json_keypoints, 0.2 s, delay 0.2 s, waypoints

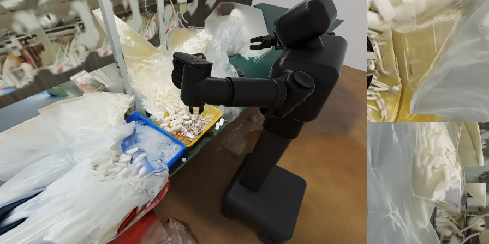R 370 -449 219, 90 34 -27, 35 -94 0, 94. L 376 155 62, 8 -14 -99, -84 -54 1, 25. Camera -10 805 765, 41 -56 -72, -81 -59 0
{"right": {"points": [261.9, -489.3, 250.9, 350.0, -395.0, 219.0, 390.2, -502.1, 218.5]}, "left": {"points": [367.3, 171.8, 180.5, 357.3, 143.1, 62.2, 395.5, 167.6, 61.7]}}

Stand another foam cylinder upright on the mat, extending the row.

{"left": {"points": [391.8, 156.9, 178.9, 372.8, 143.6, 58.8, 410.4, 171.9, 58.9]}}
